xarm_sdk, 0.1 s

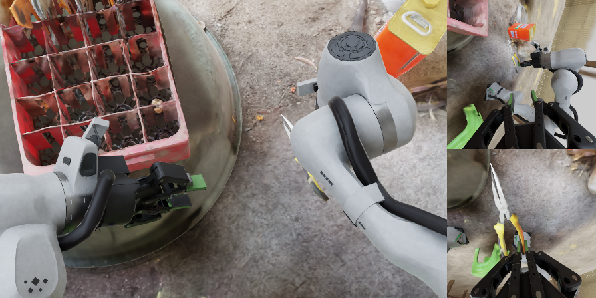R 371 -165 349, -31 -15 -94, 33 -94 4, 11. L 289 111 538, 19 -83 -53, 40 -43 81, 46. Camera 116 120 1442, 26 -6 -96, -1 -100 6
right.set_servo_cartesian([370.7, -165.2, 349.0, 177.5, 19.8, 18.6])
right.set_gripper_position(109)
left.set_servo_cartesian([288.7, 111.2, 537.9, 123.2, 14.7, 22.1])
left.set_gripper_position(444)

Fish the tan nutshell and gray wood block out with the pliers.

right.set_servo_cartesian([352.3, -137.1, 397.4, 175.2, 26.6, 12.8])
right.set_gripper_position(3)
left.set_servo_cartesian([288.8, 111.2, 538.0, 123.3, 14.7, 22.1])
left.set_gripper_position(445)
